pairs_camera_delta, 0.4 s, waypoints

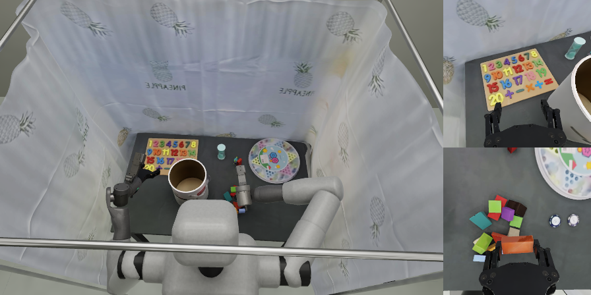R 112 238 1331, 9 18 98, 98 -18 -6, 57. L -339 97 1300, 23 -36 91, 96 25 -14, 72. Camera 1366, 0 -53 -85

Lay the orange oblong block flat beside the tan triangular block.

R: position x=+58 y=+46 z=+15 rotation rx=-16.7 ry=-5.7 rz=-9.7 grip=-14
